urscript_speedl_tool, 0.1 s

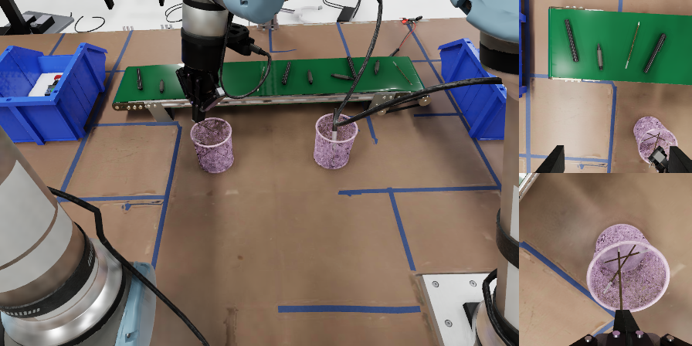R -139 472 530, -19 96 -21, 72 0 -69, 2. L -236 298 640, 0 100 0, 100 0 7, 89. Camera 614, -2 78 63, 100 3 0

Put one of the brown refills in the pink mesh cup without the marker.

speedl(in_tool([0.025, -0.001, 0.038, 0.01, -0.09, 0.00]), a=5) # right
rq_move(254) # right
speedl(in_tool([0.000, 0.000, 0.000, 0.00, 0.00, 0.00]), a=5) # left
rq_move(0) # left
